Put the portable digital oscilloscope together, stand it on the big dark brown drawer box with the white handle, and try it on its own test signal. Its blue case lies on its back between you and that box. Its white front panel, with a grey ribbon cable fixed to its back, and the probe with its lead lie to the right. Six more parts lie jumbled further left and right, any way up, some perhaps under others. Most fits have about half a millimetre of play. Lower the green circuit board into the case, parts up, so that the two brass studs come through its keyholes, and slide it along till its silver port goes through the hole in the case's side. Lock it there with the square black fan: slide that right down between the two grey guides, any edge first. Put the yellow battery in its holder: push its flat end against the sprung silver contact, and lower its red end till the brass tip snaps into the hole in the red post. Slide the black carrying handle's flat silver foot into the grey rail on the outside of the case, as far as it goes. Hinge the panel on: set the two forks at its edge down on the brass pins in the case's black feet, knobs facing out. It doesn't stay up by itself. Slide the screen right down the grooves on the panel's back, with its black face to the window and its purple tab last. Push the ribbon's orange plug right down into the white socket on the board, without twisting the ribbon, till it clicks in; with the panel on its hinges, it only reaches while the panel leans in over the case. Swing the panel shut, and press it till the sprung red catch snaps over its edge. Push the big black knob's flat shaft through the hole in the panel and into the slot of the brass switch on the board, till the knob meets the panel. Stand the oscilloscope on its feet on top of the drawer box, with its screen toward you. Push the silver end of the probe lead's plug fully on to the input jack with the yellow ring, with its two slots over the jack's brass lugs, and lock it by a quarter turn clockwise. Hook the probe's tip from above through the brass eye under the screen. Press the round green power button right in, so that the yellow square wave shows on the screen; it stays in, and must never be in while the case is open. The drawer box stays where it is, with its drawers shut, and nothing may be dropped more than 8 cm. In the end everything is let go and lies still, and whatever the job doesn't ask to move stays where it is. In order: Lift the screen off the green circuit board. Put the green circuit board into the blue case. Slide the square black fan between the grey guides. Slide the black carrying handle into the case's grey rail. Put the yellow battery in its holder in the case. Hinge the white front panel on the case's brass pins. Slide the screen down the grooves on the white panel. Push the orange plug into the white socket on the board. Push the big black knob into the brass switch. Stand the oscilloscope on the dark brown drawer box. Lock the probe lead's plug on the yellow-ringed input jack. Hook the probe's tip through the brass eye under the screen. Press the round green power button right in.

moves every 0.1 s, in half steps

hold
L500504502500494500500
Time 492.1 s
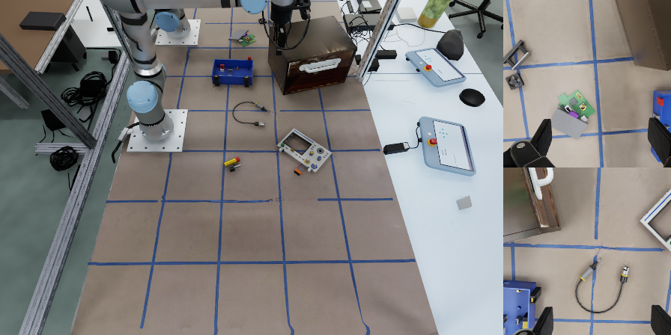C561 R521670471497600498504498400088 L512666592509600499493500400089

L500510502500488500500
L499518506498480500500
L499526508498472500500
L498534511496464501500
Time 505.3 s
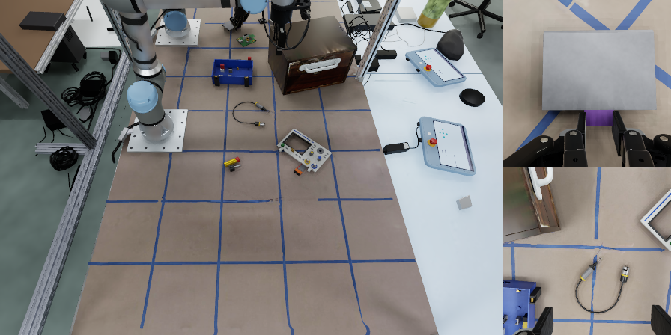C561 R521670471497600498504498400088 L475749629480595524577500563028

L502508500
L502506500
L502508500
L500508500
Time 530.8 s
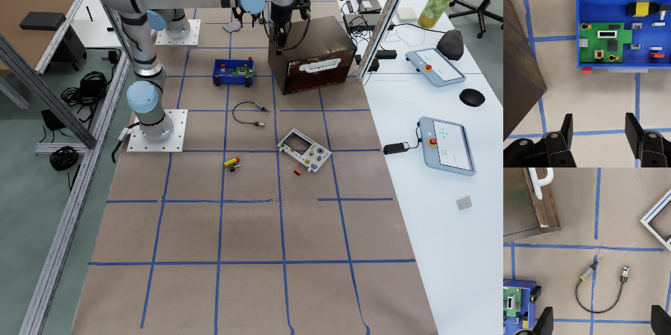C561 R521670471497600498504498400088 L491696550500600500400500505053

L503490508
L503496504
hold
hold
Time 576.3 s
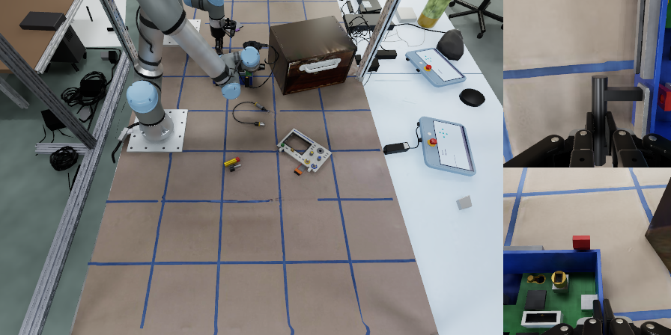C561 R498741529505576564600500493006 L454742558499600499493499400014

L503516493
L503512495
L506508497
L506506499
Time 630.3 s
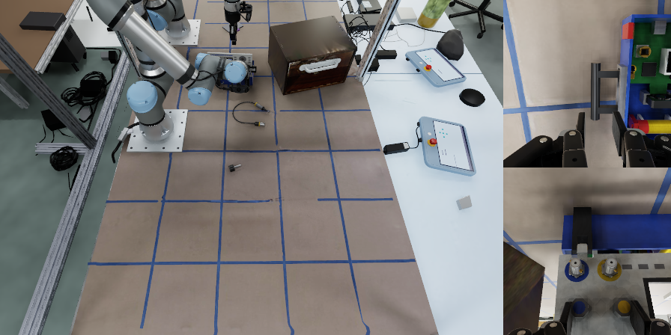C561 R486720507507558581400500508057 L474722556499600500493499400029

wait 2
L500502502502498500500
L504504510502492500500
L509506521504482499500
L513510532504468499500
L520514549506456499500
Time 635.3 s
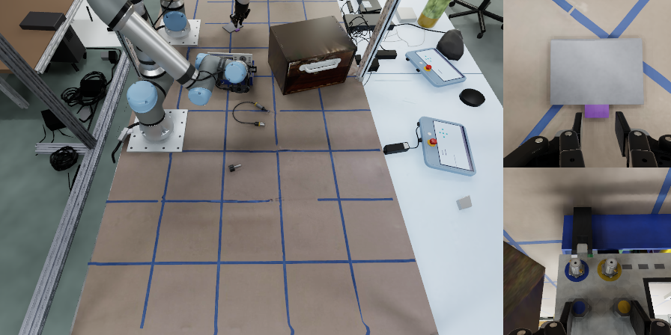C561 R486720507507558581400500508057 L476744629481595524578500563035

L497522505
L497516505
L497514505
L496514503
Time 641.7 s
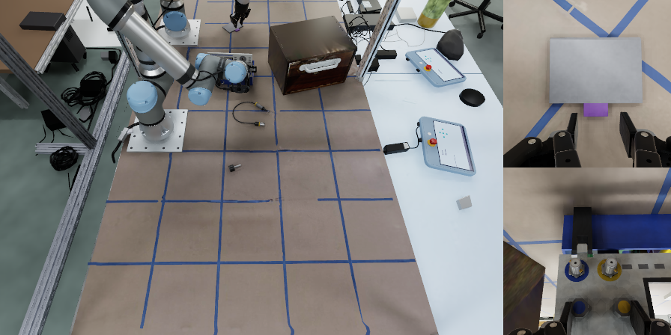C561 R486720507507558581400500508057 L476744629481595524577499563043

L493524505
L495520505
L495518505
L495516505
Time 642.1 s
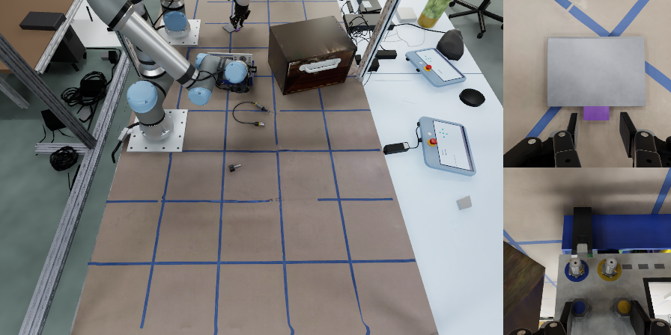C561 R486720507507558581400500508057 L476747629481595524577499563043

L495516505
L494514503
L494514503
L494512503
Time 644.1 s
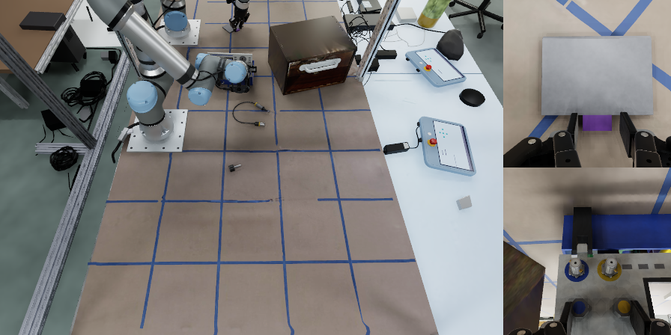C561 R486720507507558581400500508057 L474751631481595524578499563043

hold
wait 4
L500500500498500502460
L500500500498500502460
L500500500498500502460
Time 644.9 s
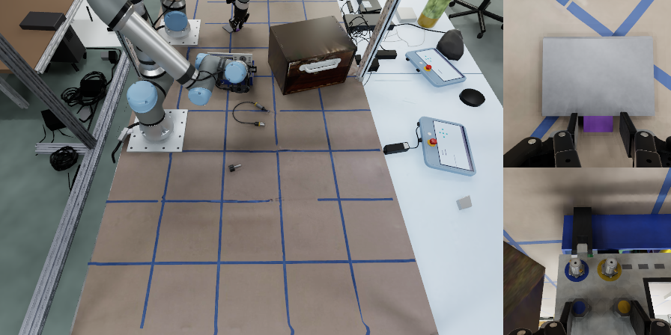C561 R486720507507558581400500508057 L474752631481595524578500563037

hold
L500500500
L500500500500500500504
hold
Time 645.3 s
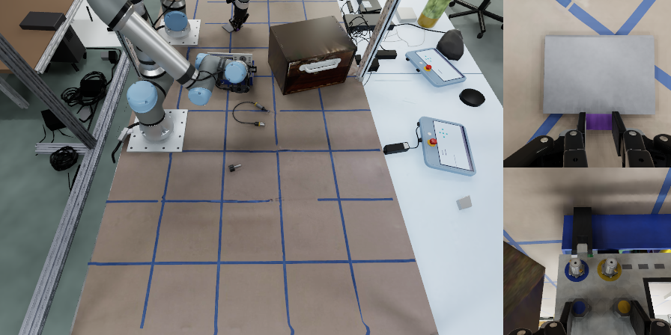C561 R486720507507558581400500508057 L474751631480595524578500563028

hold
L502480500500500500473
L500462500500500500472
L499426482500500500469
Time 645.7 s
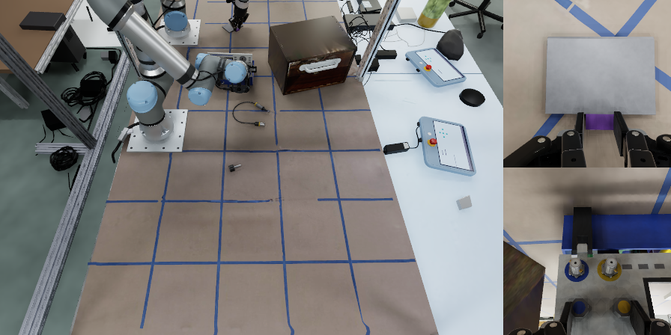C561 R486720507507558581400500508057 L474750630480595524578500563024

L499394466500500498470
L495374442500500498484
L494362422
L494390434
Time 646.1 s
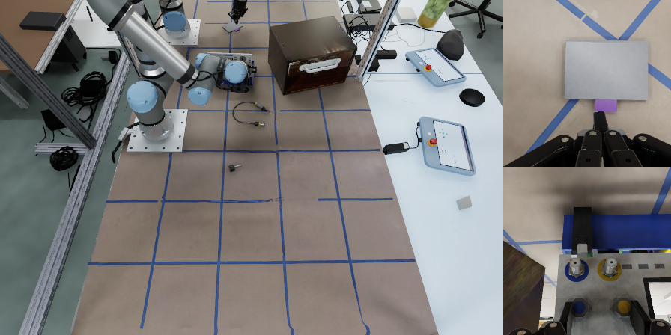C561 R486720507507558581400500508057 L473737625480595524578500563001

L494422452
L497454470
L499476484
L501488492
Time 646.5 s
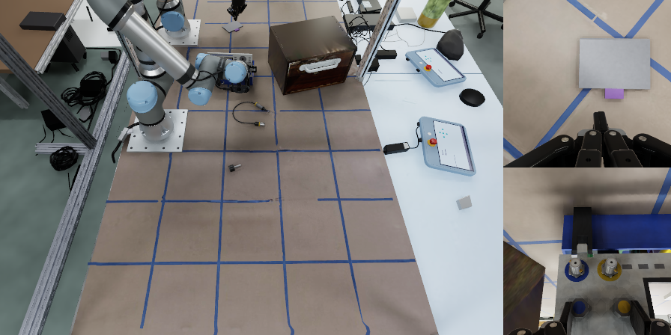C561 R486720507507558581400500508057 L473730621480595524578500563001

L501492496
L502496498
hold
hold
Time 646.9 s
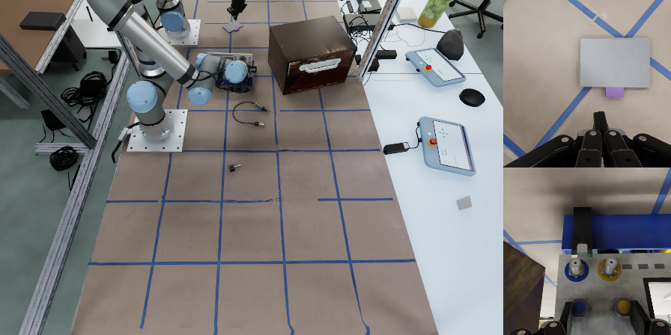C561 R486720507507558581400500508057 L473729620481595524578500563001

hold
hold
L501512506502500502537
L504522512505500503537
L504532515507502507537
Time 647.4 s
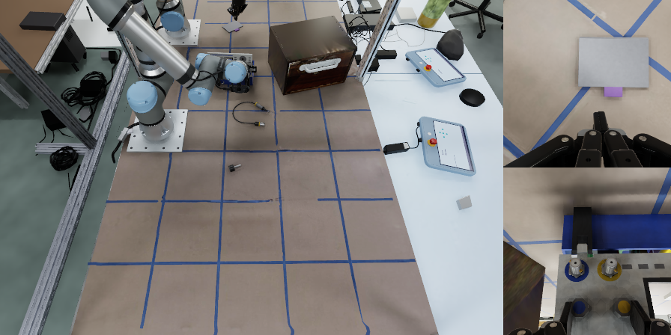C561 R486720507507558581400500508057 L473730621481595524578500563009

L503540520509502507537
L503538518507502507522
L503540518507502507506
L503538518507500507500
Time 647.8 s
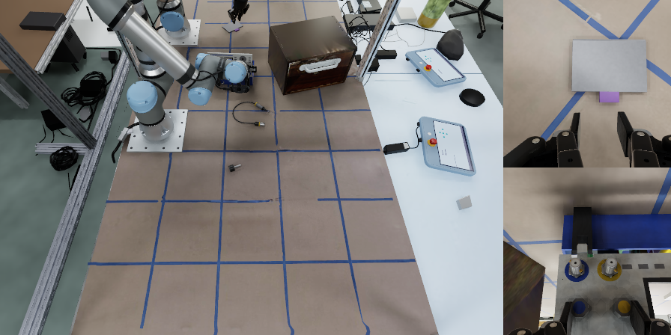C561 R486720507507558581400500508057 L474734623478594528578500562038

L503538518507500507500
L503536516507500507500
L503534516507502505500
L502530514507502505500
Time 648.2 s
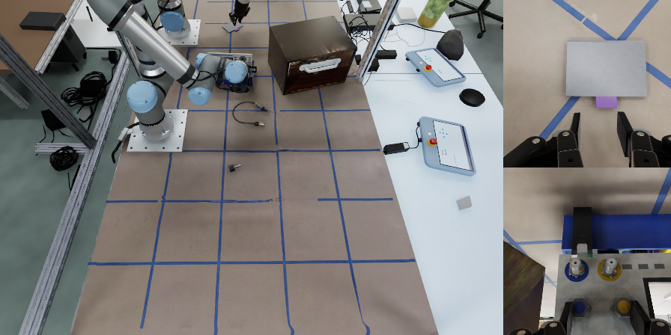C561 R486720507507558581400500508057 L475738625476592530578500562038

L502524512505502503500
L500524510
L500522510505500503500
L499520508
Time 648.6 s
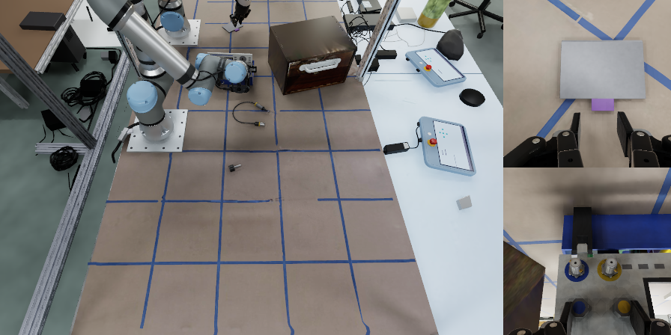C561 R486720507507558581400500508057 L475741626476591532579499562038

L499520508
L499518508503500504500
L499516508
L499516506503500504500
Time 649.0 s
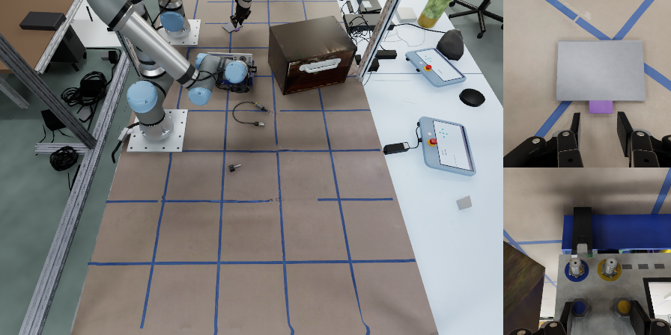C561 R486720507507558581400500508057 L475743627475591533579499562038

L499514506
L499512506
L499510506503500504500
L501508506
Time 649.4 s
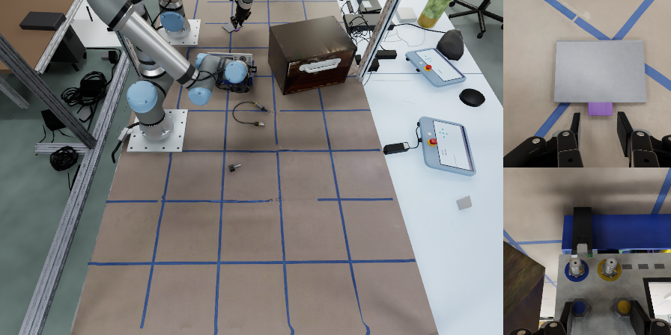C561 R486720507507558581400500508057 L475744627474590534579500562038

L501508506
L501508506
L499508504
L501508504502500502500
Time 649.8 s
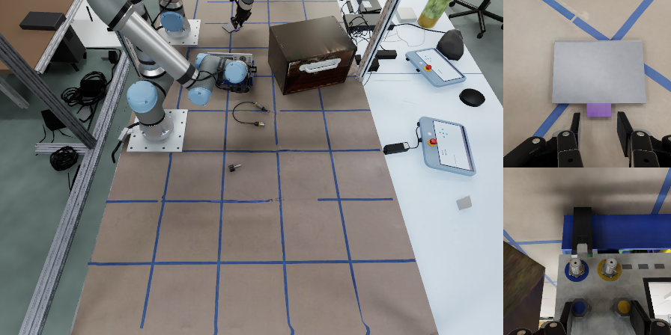C561 R486720507507558581400500508057 L475745628473590534579500562038

L501508504
L499510504
L501508504
L501508504502502502500
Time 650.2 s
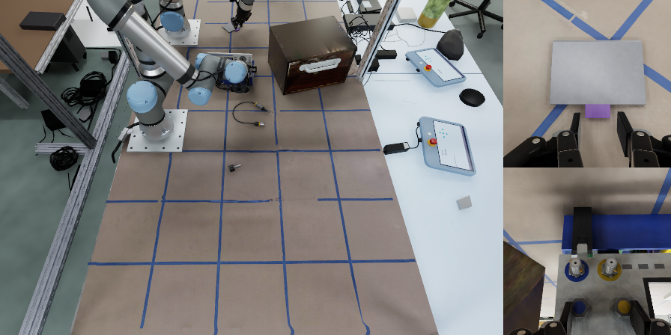C561 R486720507507558581400500508057 L476746628473590535579500562038

L501508504
L499506504
L498504502
hold
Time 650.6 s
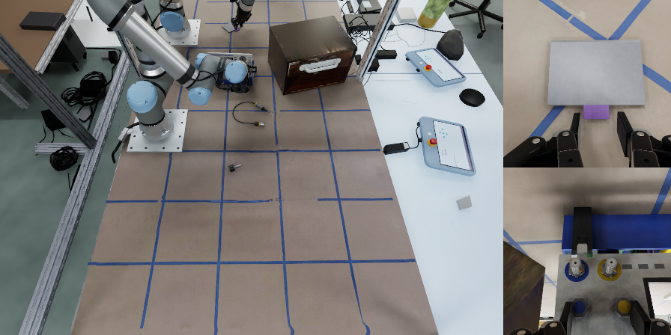C561 R486720507507558581400500508057 L476747629473589536579500561038

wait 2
L496504501
L496506503
L496506503
L496506503
L497506505
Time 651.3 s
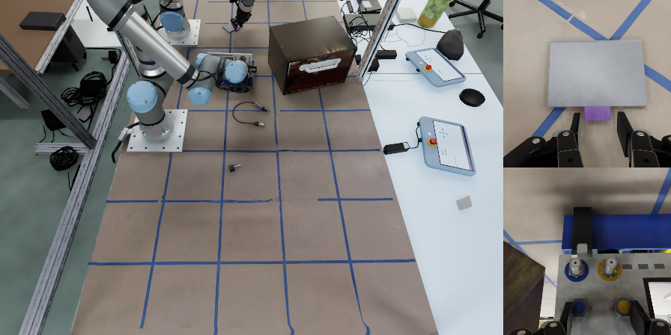C561 R486720507507558581400500508057 L475747629472589536579500561038

L497506505
L497506505
L499506504
L499506504
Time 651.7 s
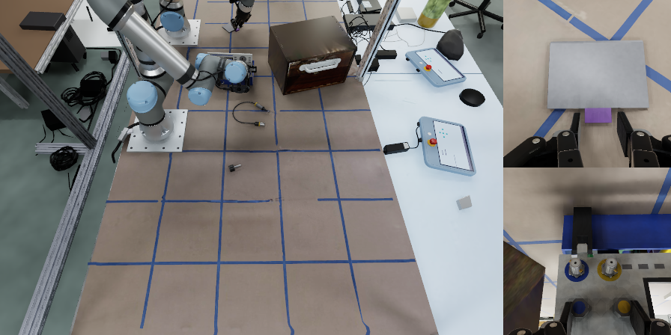C561 R486720507507558581400500508057 L475748629472589536579500561038

L499506504
L497506505
L497506505
L497508505
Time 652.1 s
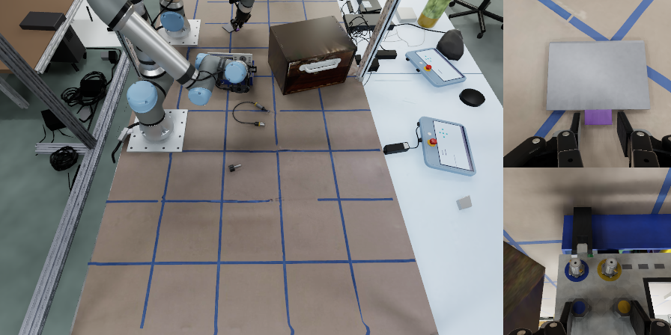C561 R486720507507558581400500508057 L474749630472589536579500561038

L497506505
L499506504
L499506504
L499506504
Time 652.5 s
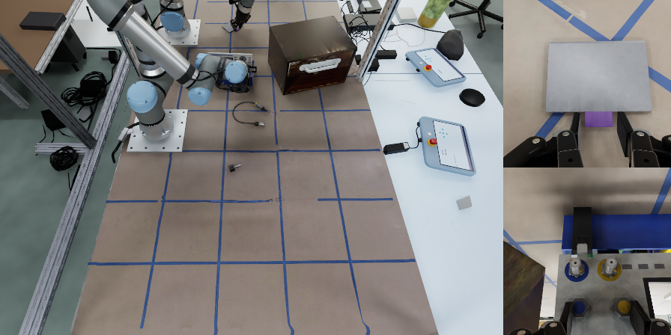C561 R486720507507558581400500508057 L474750630472589536579500561038

L499508504
L499508504
L497508505
L497506505
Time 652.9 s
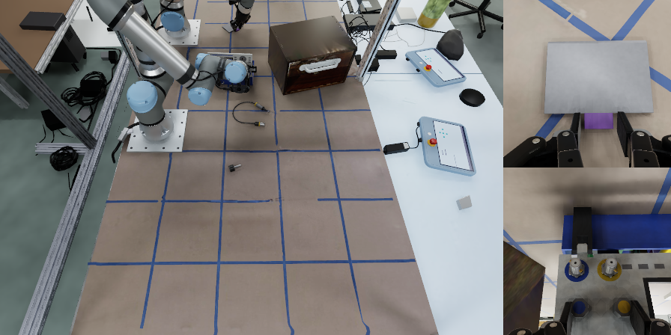C561 R486720507507558581400500508057 L474751630472589536579500561038

L497506505
L498504502
hold
hold
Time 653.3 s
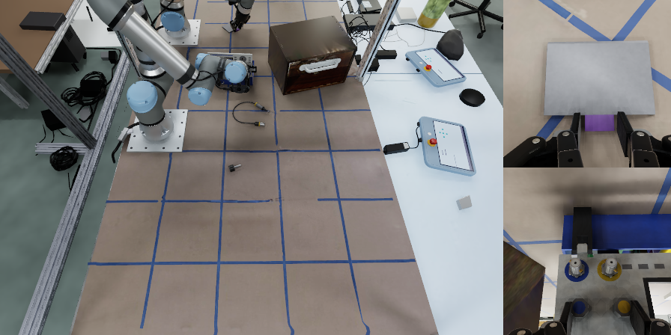C561 R486720507507558581400500508057 L474751631472589536579500561038

hold
hold
L500500502500498500463
L500500502500498500463
L500500500500498500463
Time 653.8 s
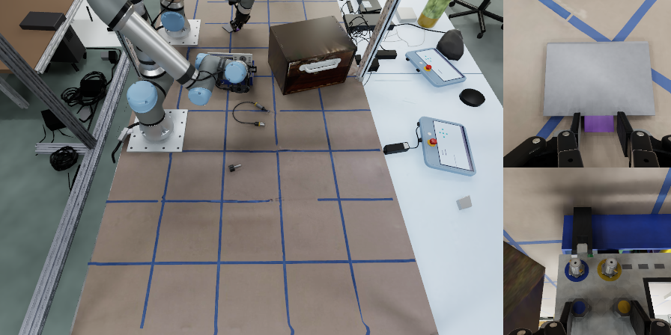C561 R486720507507558581400500508057 L474752631472589536579500561033

hold
L500500500500500500473
L502500500500500500473
L502500500500500500473
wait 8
L500492500
L500484500
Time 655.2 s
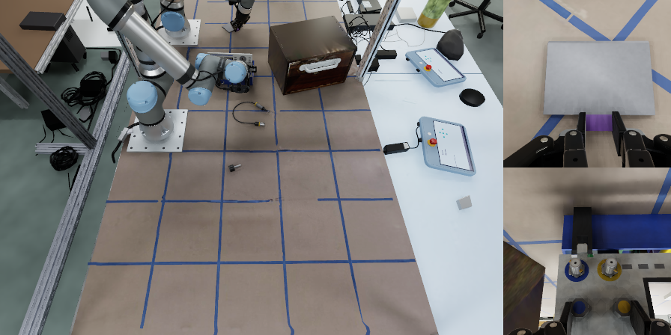C561 R486720507507558581400500508057 L474751631472589536579500562028

L500470500
L500458500
L499426478
L495396458
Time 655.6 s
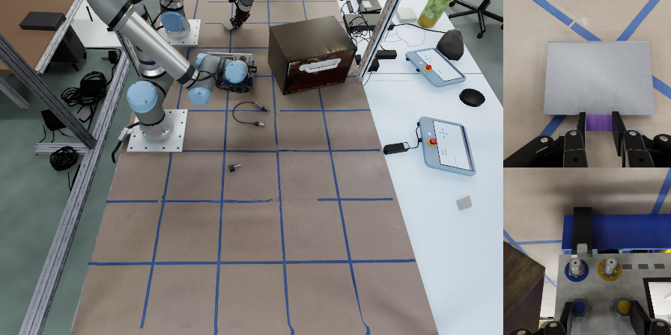C561 R486720507507558581400500508057 L474747630472589536579500562028

L495410458
L495430466
L497458480
L498478490
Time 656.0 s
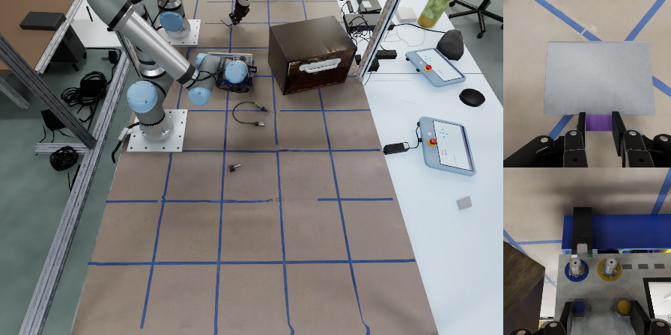C561 R486720507507558581400500508057 L473738626472589536579500562028

L499488496
L500494498
hold
hold
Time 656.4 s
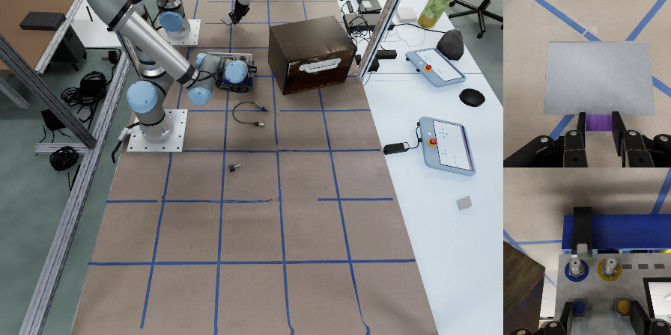C561 R486720507507558581400500508057 L473736625472589536579500562028

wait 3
L501502496
L501504482494502499490
L500506462484504499490
L499508433473508498490
L499506403463512496490
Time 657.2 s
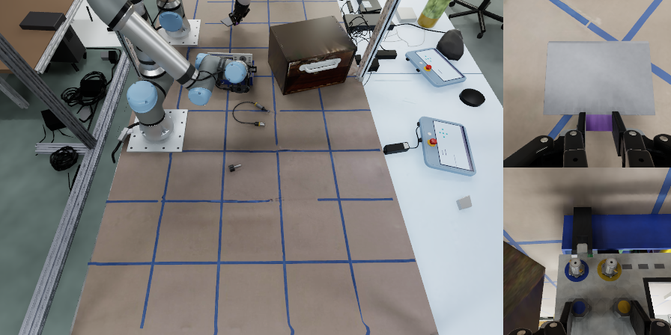C561 R486720507507558581400500508057 L473737621473591531580503561028

L498504375452516493490
L498500346442518493490
L498490322434522490490
L496478300425524488490
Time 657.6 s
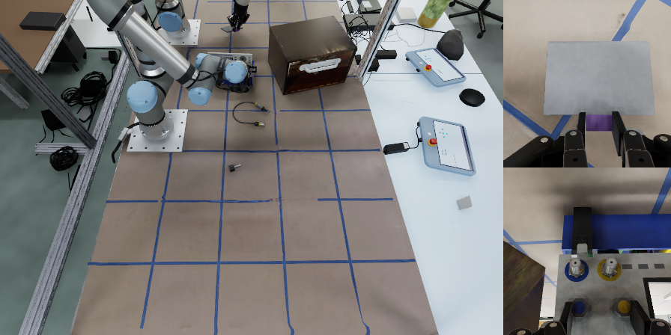C561 R486720507507558581400500508057 L473737604478597512584513553028

L494462284419528485490
L490444271414530481490
L487426263410532480490
L482406262409534476490
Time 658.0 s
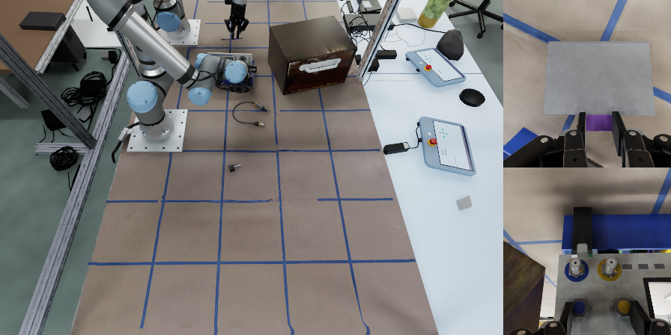C561 R486720507507558581400500508057 L473731578484597480591522536028

L477388267407534474490
L472370274408534472490
L468356286410532470490
L465346303412530469490
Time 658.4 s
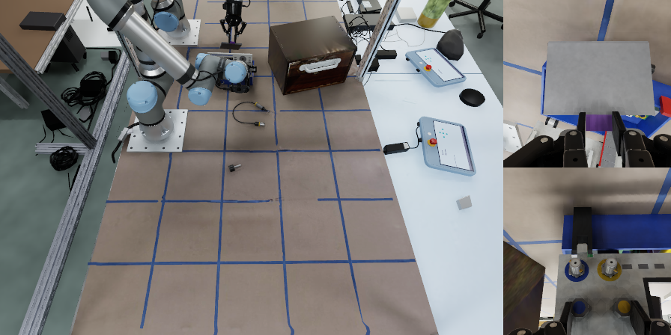C561 R486720507507558581400500508057 L470717550490584446597521514028

L460342324416528471490
L459342345423524472490
L459350367429522473490
L460360389437518476490
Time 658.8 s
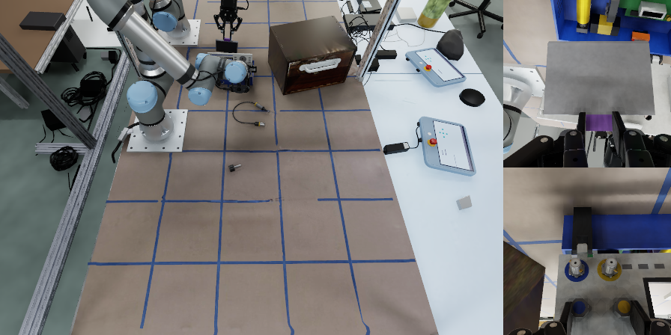C561 R486720507507558581400500508057 L466698530492563423599511498028

L464378413446516478490
L469400434457512483490
L476426453468508489490
L483454472479506493490
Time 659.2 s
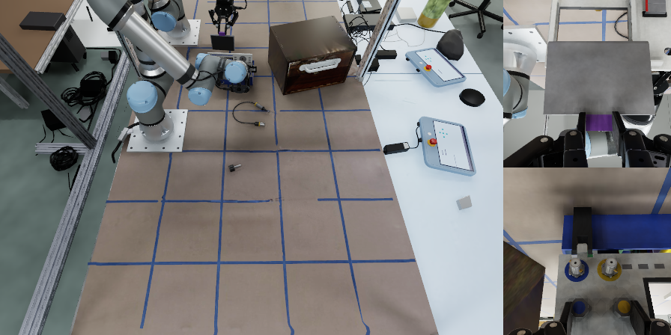C561 R486720507507558581400500508057 L462686521492548413600502492028

L489474483487502496490
L493488491494502499490
L495494497
L498498498
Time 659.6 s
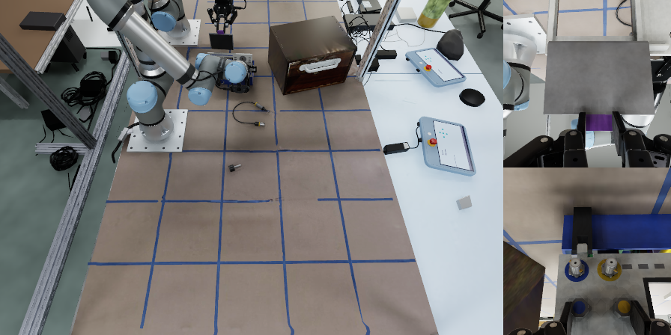C561 R486720507507558581400500508057 L461683520491545411600501491028

hold
hold
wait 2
L499500496
L498502490
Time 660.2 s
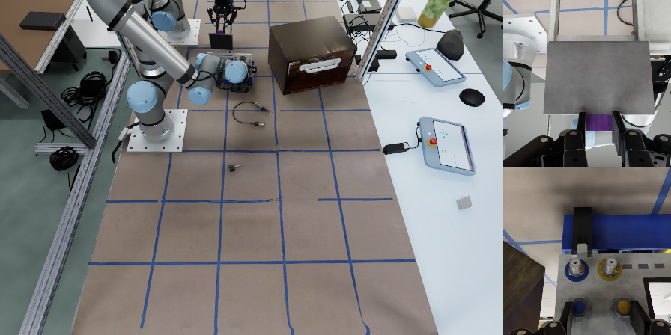C561 R486720507507558581400500508057 L461683520491544411600501490028

L498502486
L497504482
L495506483
L495506481
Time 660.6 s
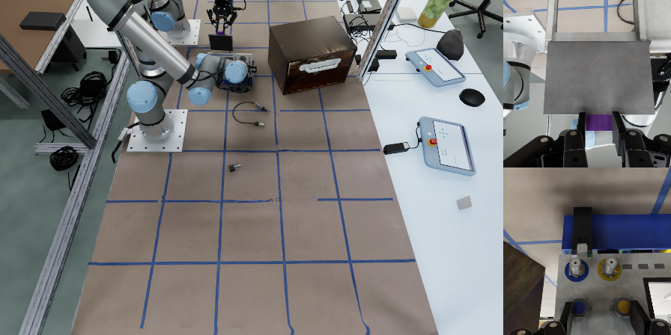C561 R486720507507558581400500508057 L461683518491544411600501490028

L493506481
L493506481500498498490
L496506485
L496508486
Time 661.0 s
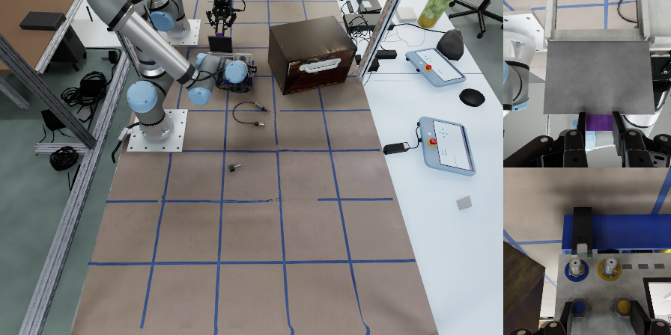C561 R486720507507558581400500508057 L460683516492544411600500491028

L496508488
L496508490
L499508492
L499510494
